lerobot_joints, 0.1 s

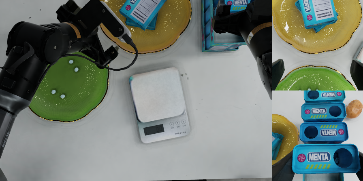R joints 12 96 -78 -13 38 20, 453 -235 210, 63 -2 -78, -1 -100 2, 79. L joints -22 114 -98 -15 58 35, 423 64 144, 23 -31 -92, -79 -62 1, 99. Camera 288 -29 805, 0 2 -100, -4 -100 -2
{"right_j1.pos": 11.8, "right_j2.pos": 96.0, "right_j3.pos": -78.1, "right_j4.pos": -13.4, "right_j5.pos": 38.0, "right_j6.pos": 19.8, "right_grip.pos": 79, "left_j1.pos": -21.8, "left_j2.pos": 114.2, "left_j3.pos": -97.7, "left_j4.pos": -15.1, "left_j5.pos": 57.7, "left_j6.pos": 35.0, "left_grip.pos": 99}

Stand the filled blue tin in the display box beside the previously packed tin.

{"right_j1.pos": 11.7, "right_j2.pos": 96.1, "right_j3.pos": -76.2, "right_j4.pos": -14.8, "right_j5.pos": 35.1, "right_j6.pos": 21.4, "right_grip.pos": 73, "left_j1.pos": -21.8, "left_j2.pos": 114.2, "left_j3.pos": -97.7, "left_j4.pos": -15.1, "left_j5.pos": 57.7, "left_j6.pos": 35.0, "left_grip.pos": 100}
